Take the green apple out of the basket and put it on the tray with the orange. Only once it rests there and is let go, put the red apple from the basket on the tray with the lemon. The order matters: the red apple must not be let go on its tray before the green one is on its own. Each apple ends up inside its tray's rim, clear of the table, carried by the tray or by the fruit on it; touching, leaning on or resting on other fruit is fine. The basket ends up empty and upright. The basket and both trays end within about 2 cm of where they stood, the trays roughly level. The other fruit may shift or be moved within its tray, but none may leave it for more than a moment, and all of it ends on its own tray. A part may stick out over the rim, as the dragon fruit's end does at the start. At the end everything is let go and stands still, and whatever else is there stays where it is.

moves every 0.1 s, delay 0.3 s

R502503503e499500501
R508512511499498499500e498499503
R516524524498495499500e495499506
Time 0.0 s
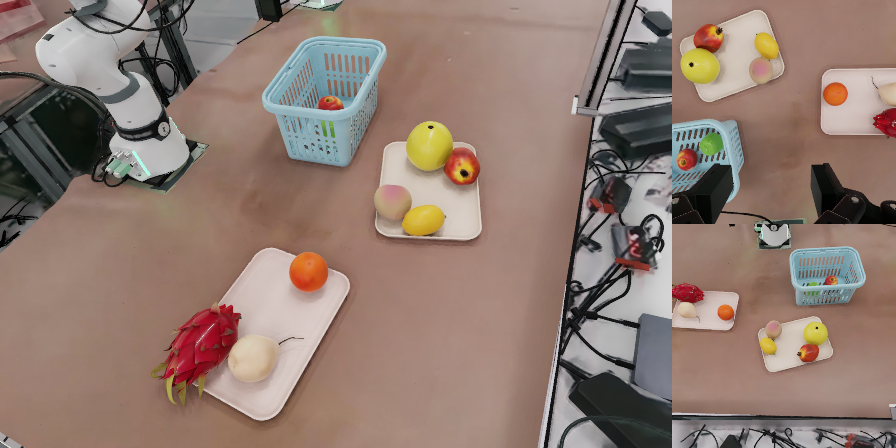C549 R476567412499600503453502412067e375516469

R521536537497493498500e491498509
R521543546497492497500e489498510
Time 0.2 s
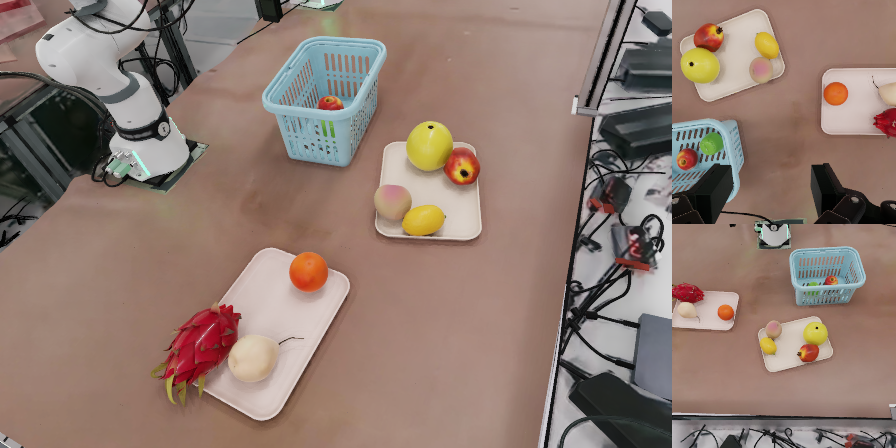C549 R477568413499600503454502411067e375516469

R518550553497490497500e485498511
R513555560496489497500e484498510
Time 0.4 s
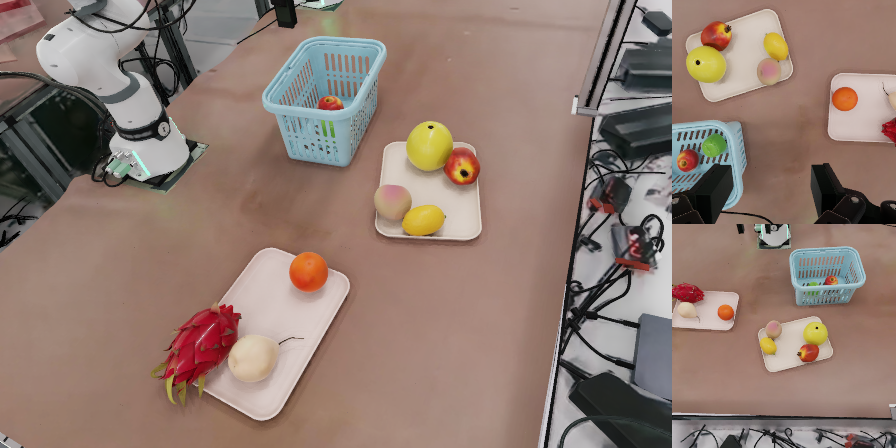C549 R482576422500600501460501408067e373515471

R508557565496489496500e482498509
R499557567497488495500e480499507
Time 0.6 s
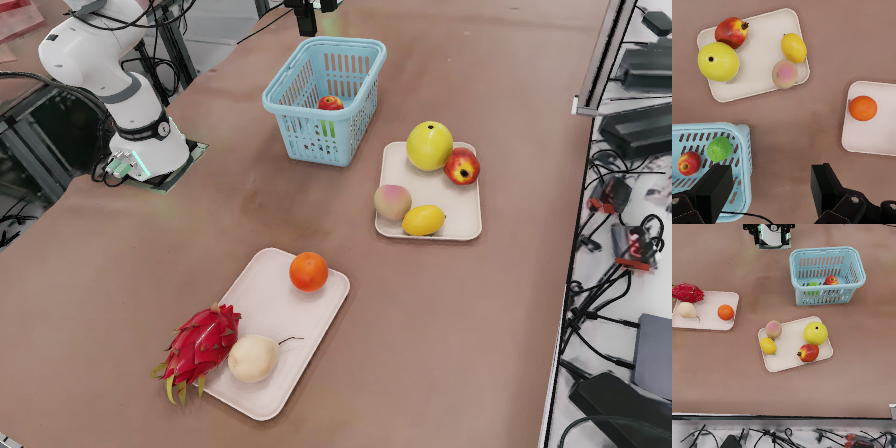C549 R485583430502600500465501406067e372515472

R490554563498488495500e479499505
R486550558498489495500e481500503
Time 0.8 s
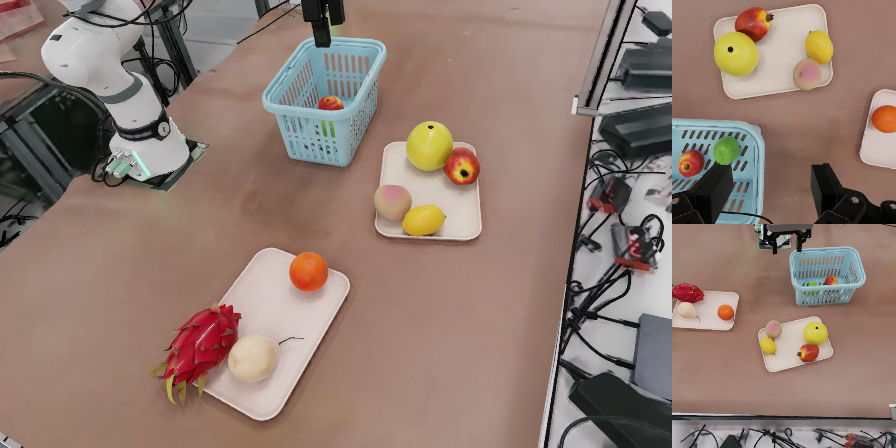C549 R489599448504600497476498403067e368515475

R483543551499490495500e484500501
R482535541499492496500e486500500
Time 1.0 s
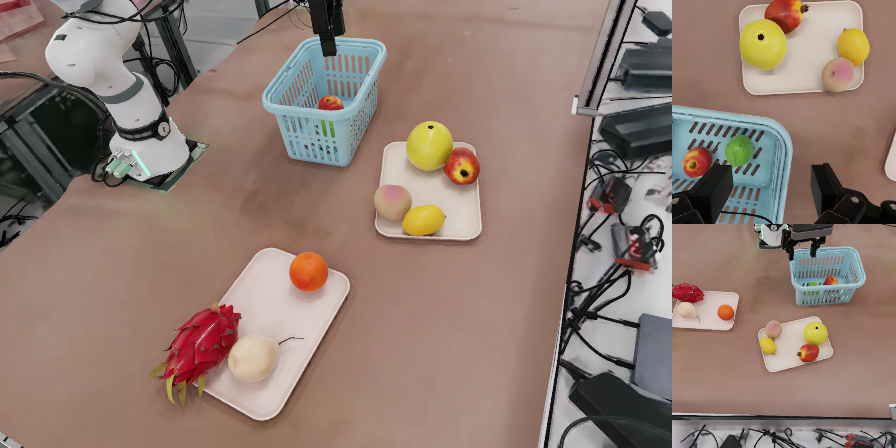C549 R487610462508600496485497401067e365514476

R484525529499494497500e489500500
R490514516500496498500e494500500
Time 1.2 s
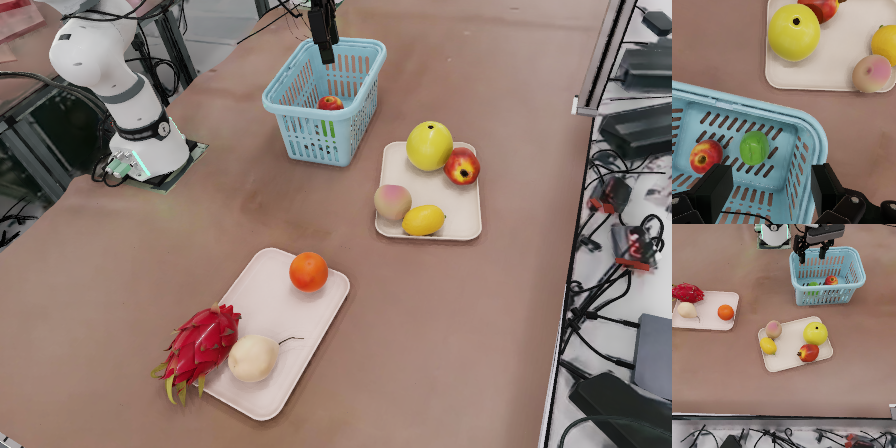C549 R484618471510599496491497400067e362514476

R497504505e497500500
hold
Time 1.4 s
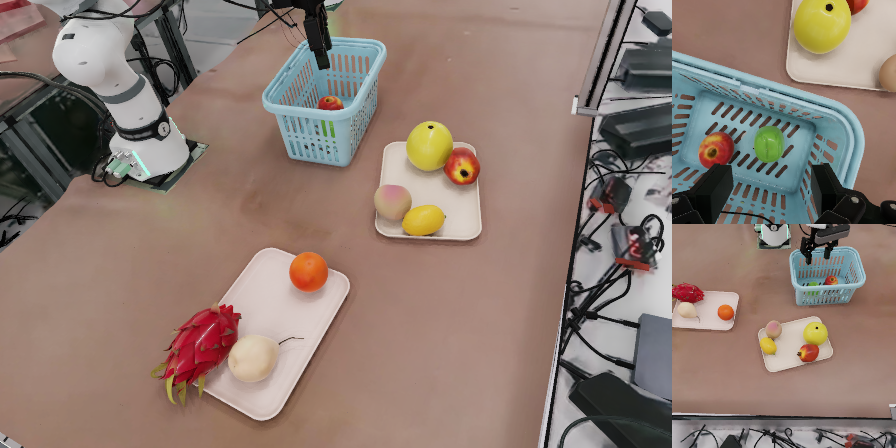C549 R479626481513599496498496400067e360514476

hold
hold
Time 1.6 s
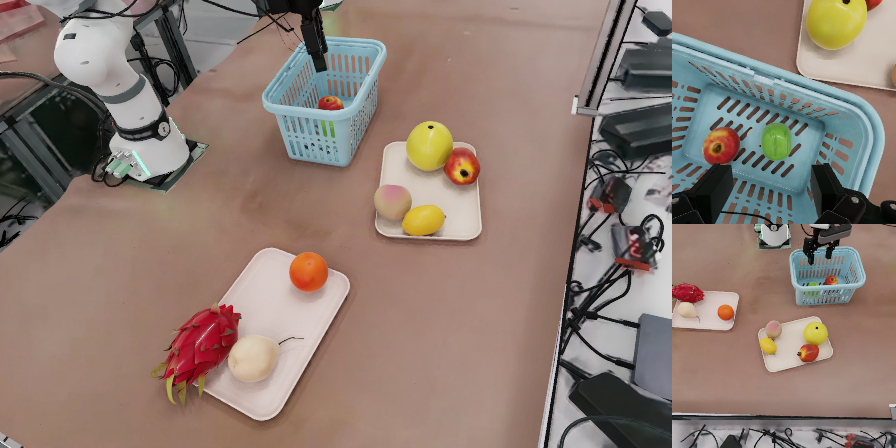C549 R478628482514599496499496400067e359514476

hold
R499511500
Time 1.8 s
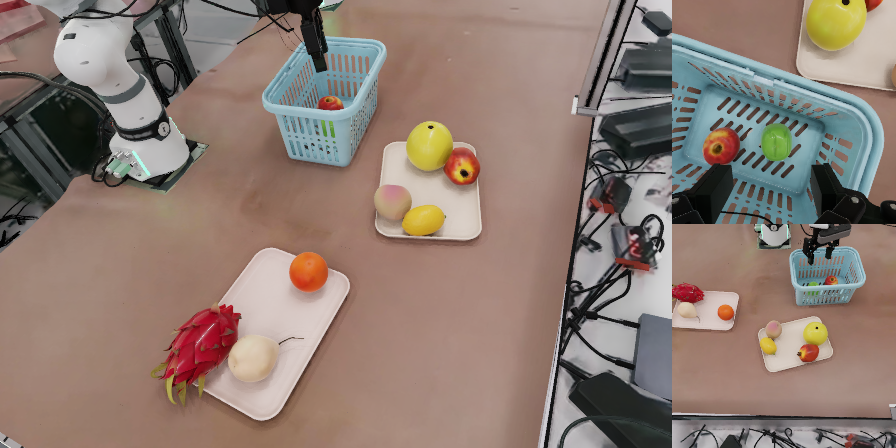C549 R479627482514599497499497400067e359514476

R499523501
R501531501
R502530501
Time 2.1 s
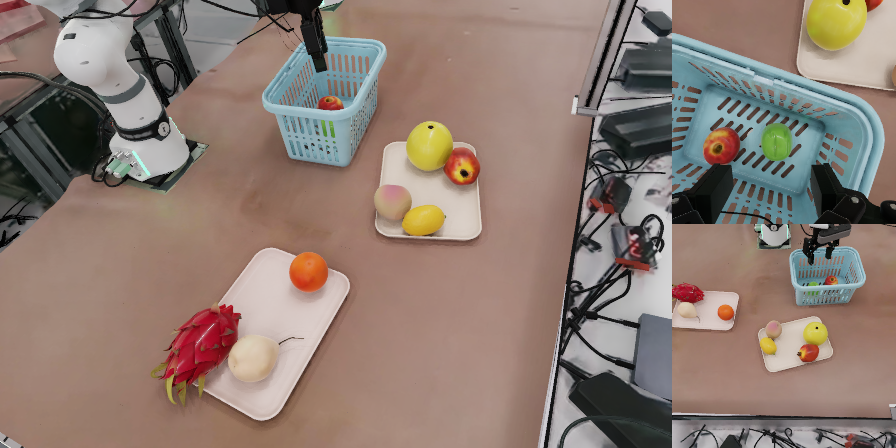C549 R478628482514599497500497400067e360514476

R501527500
R500527500
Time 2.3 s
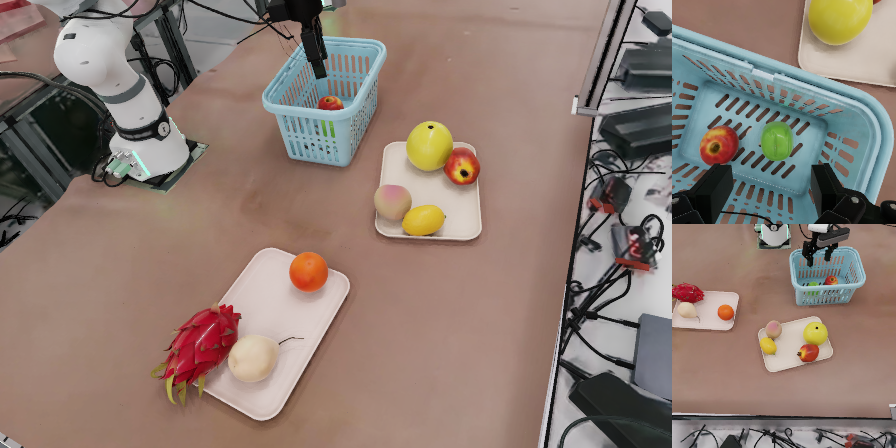C549 R478633482514599497500497400067e361514477

R501529500499499500500
R501528500
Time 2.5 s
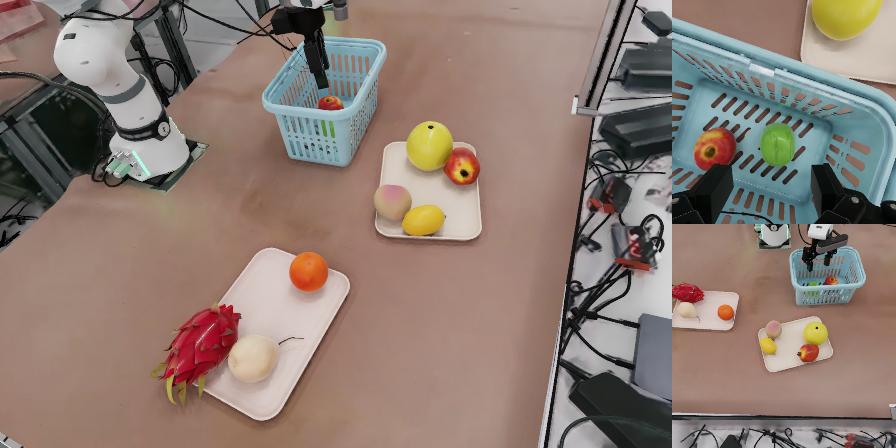C549 R478641482514599497500497400067e366514477

R502526500
R501521500
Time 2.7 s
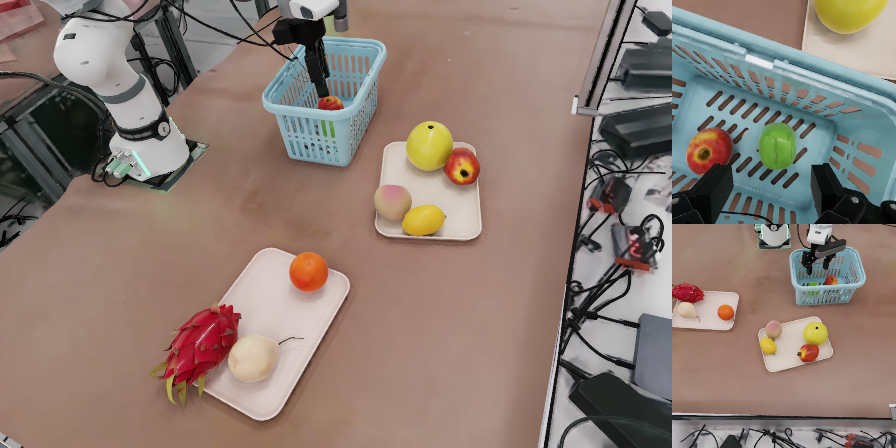C549 R478647482513599497500497400067e371515477

R501517500
R501509500
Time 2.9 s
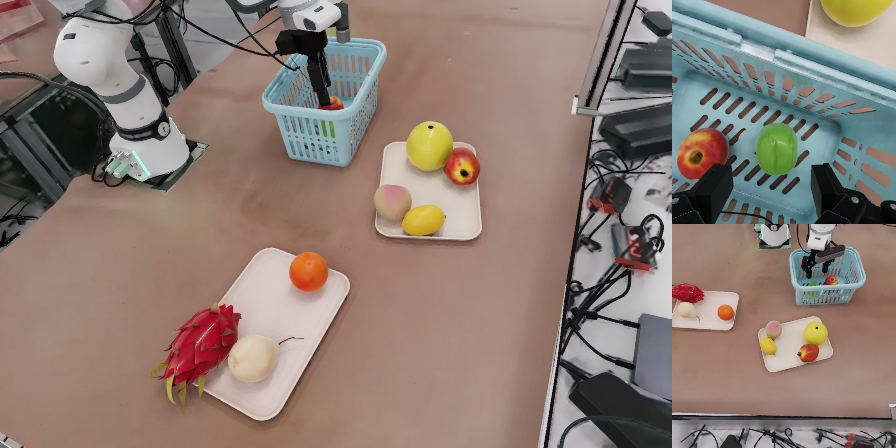C549 R478651482513599497501497400067e374515477

R501507499
R501508500
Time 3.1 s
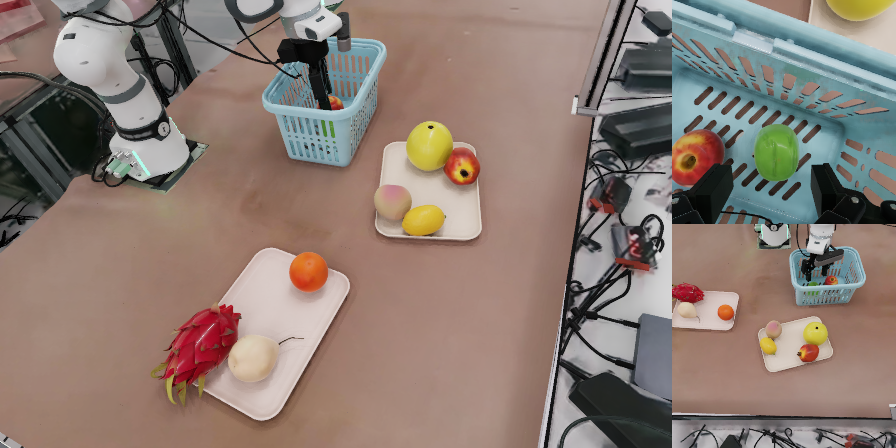C549 R478656482513599497501497400067e378516477

R500510500
R501510500
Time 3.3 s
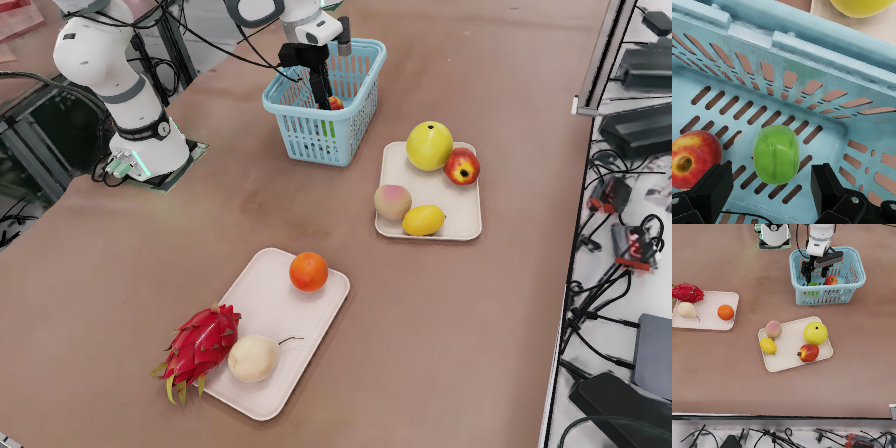C549 R478657482513599497501497400067e379516477

R501507500
R501507500
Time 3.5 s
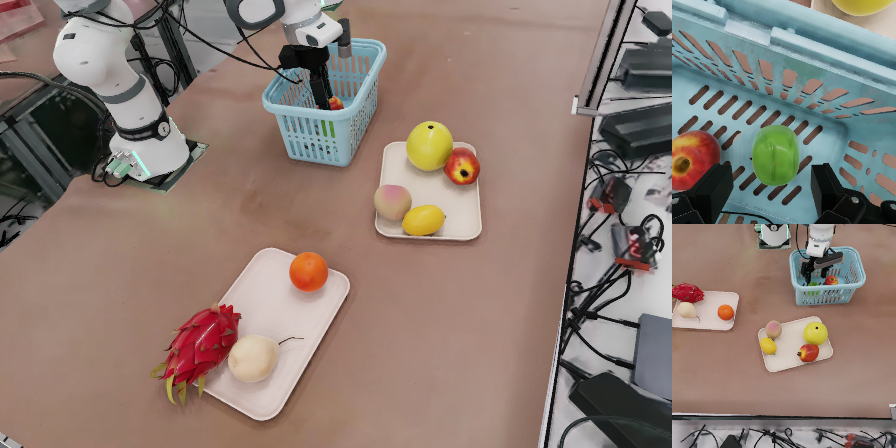C549 R478659482513599497501497400067e380516478

R500508500
R500505500
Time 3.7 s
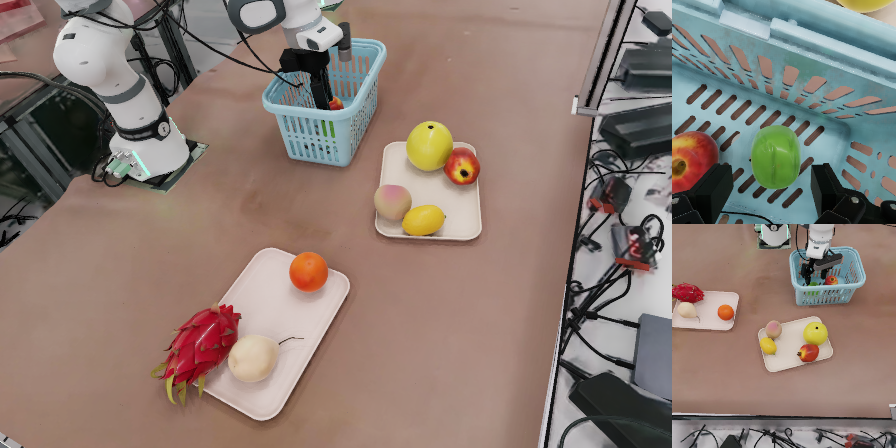C549 R478661482513599497501497400067e382517478

R501502500
hold
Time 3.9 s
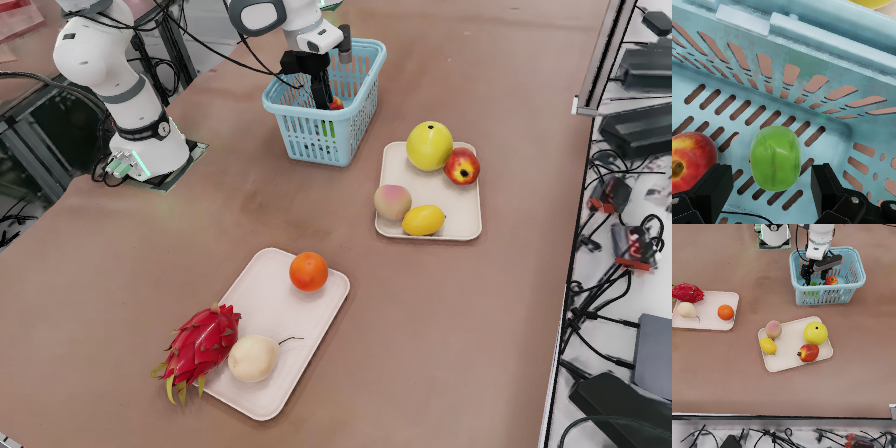C549 R478662482513599497501497400067e383517478

hold
hold
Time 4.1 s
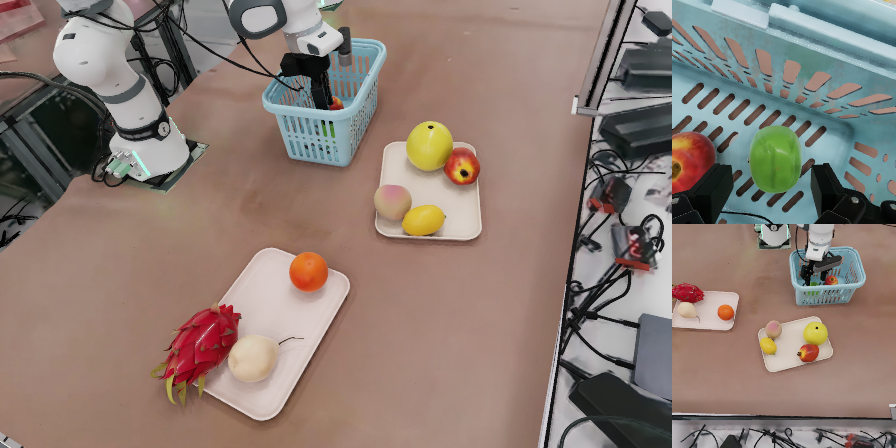C549 R478663482513599497501497400067e384517478

hold
R500510499
R501518499
R501516499
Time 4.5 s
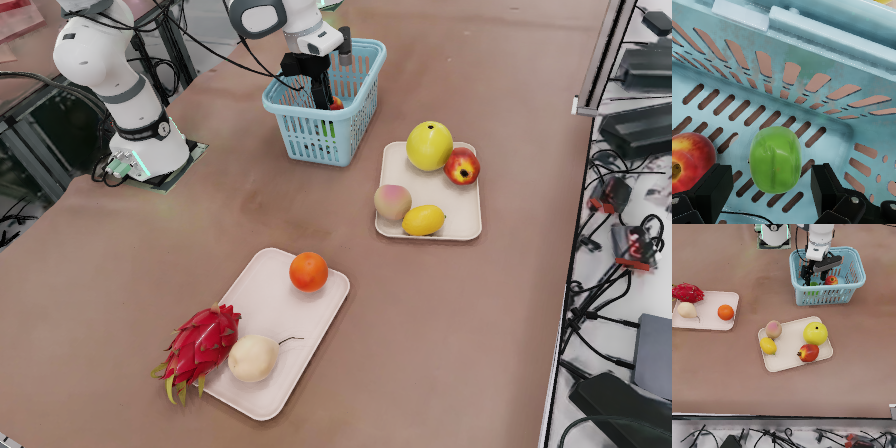C549 R478662482514599497501496400067e384517478

R501511499
R501507499
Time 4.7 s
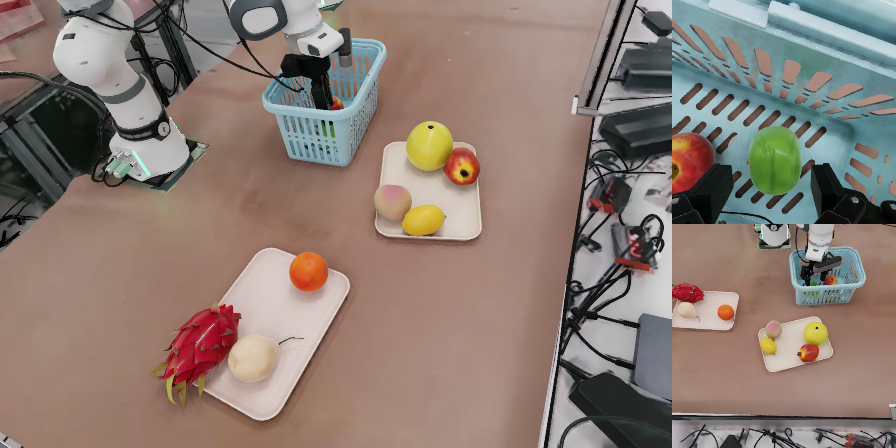C549 R478666482513599496501496400067e387518478

R500510499
R501510499
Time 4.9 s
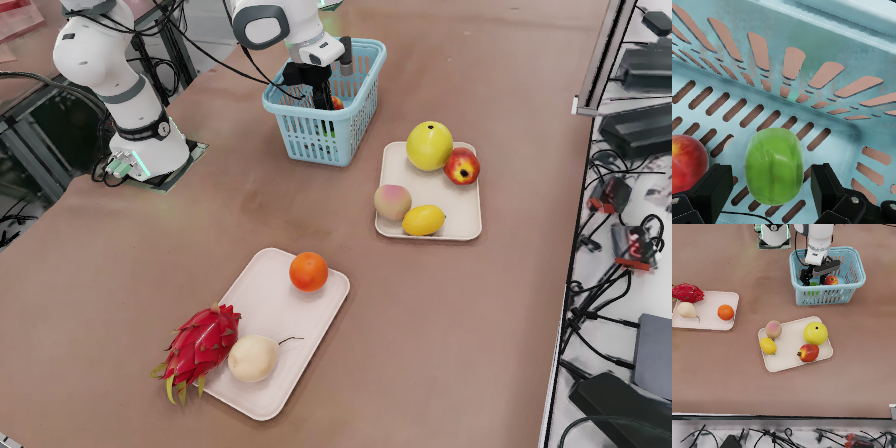C549 R478668482514599497501496400067e390519478

R501507499
R501506499
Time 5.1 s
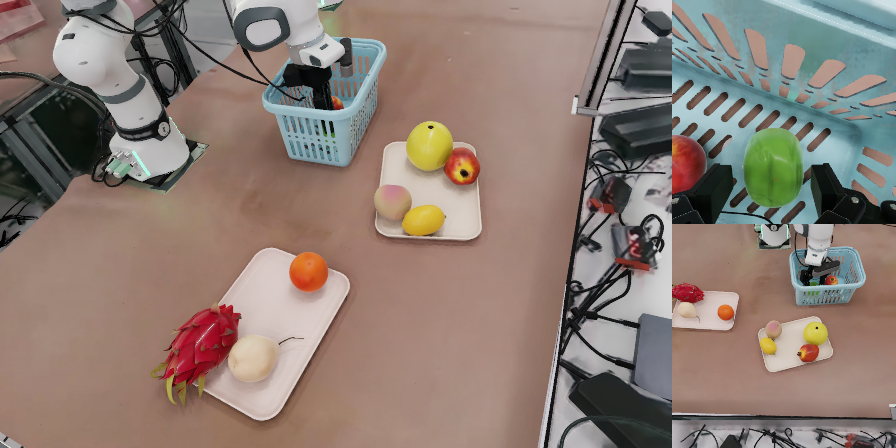C549 R478671482513599497501496400067e391520478

R501507500
R501507500
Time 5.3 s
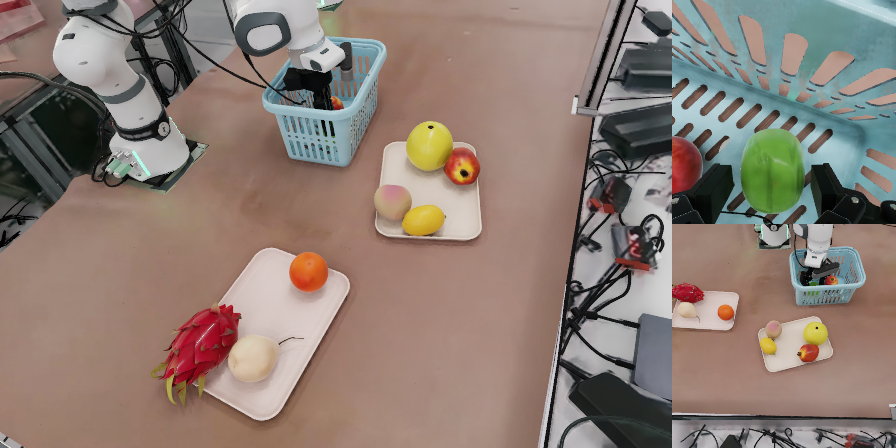C549 R478672482514599497501496400067e393520478

R501504500
hold
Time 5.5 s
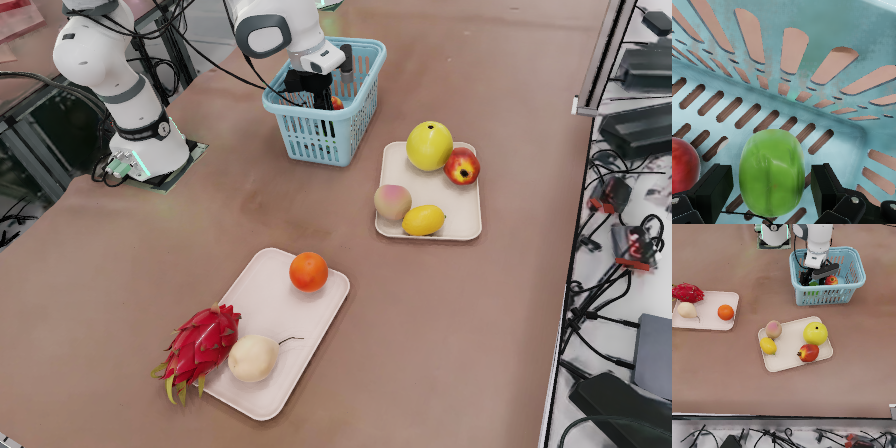C549 R478673482514599497501496400067e394521478

hold
R500500500500500500460
